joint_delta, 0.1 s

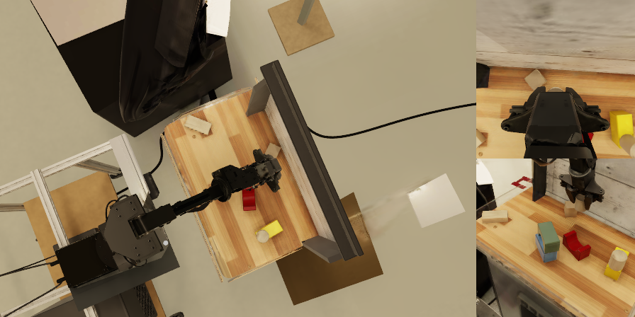R joints 4 14 24 4 29 -3, 364 23 76, 38 2 -93, 6 -100 0, 28. Camera 265 -16 1220, 3 8 -100, 92 -39 0

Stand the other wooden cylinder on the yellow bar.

R425465535568501370490
